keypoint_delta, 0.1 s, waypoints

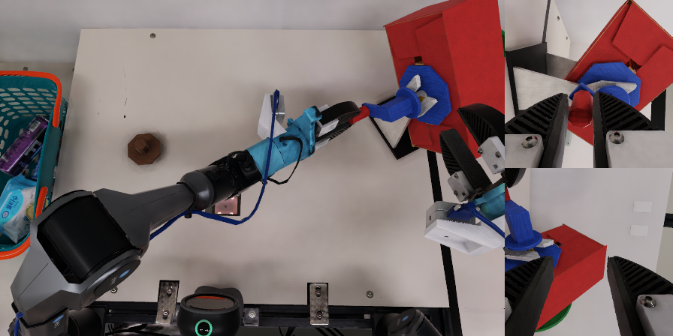R 267 429 178, -25 20 95, -10 -98 18, 47. L 167 577 261, 87 6 49, 2 -100 8, 20. Camera 700, -1 96 27, 100 1 0

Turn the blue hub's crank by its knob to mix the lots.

R499501499501503500501494501 L501461499496498499500458505
